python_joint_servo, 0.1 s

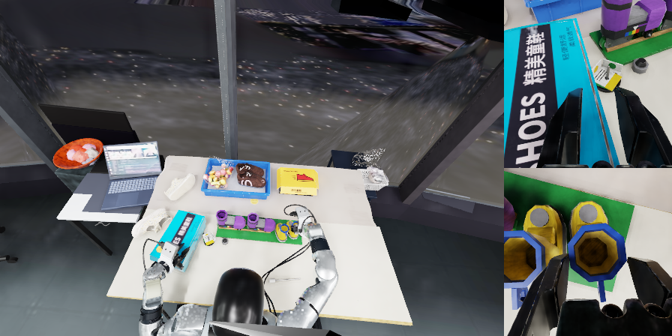R joints -90 -54 74 41 84 57 10, 421 -205 95, 50 13 -85, 28 -96 1, 49. L joints 8 39 48 -38 -28 57 -51, 258 263 132, 85 -33 -41, -38 -93 -4, 24. Camera -85 -15 1019, 67 5 -74, 11 -99 3
right.servo_j([-1.566, -0.951, 1.298, 0.723, 1.473, 0.991, 0.181])
right.gripper.move(0.049)
left.servo_j([0.135, 0.686, 0.835, -0.662, -0.490, 1.002, -0.889])
left.gripper.move(0.024)

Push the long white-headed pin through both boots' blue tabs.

right.servo_j([-1.606, -1.074, 1.254, 0.571, 1.545, 1.065, 0.151])
right.gripper.move(0.047)
left.servo_j([0.126, 0.613, 0.558, -1.034, -0.627, 1.094, -0.349])
left.gripper.move(0.028)
